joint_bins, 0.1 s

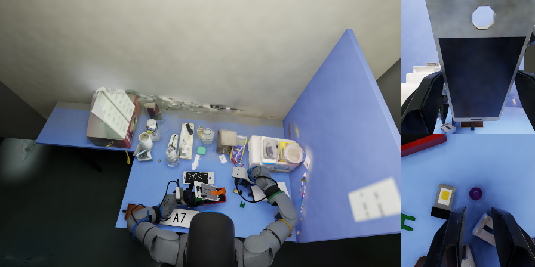R joints -60 -51 58 16 16 27 63, 309 -149 53, 4 34 -94, 99 -11 1, 24. L joints -32 56 -77 2 -72 -65 -43, 210 27 194, 19 -85 49, -98 -21 2, 64. Camera 6 42 1026, 50 2 -87, 8 -100 2

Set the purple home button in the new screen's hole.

128 128 128 128 128 128 128 75 128 126 129 129 128 127 128 164
